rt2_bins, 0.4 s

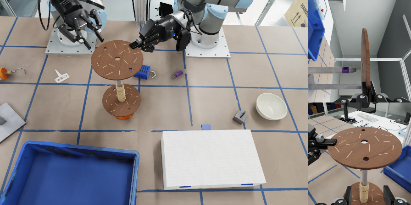R 366 -147 324, 63 60 -50, 69 -72 0, 50. L 393 -16 338, 64 -77 1, -1 1 100, 6. Camera 878 10 813, -50 6 -86, 2 100 6

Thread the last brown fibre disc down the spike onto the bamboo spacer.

0 128 128 128 128 128 128 111 128 128 115 128 128 128 255
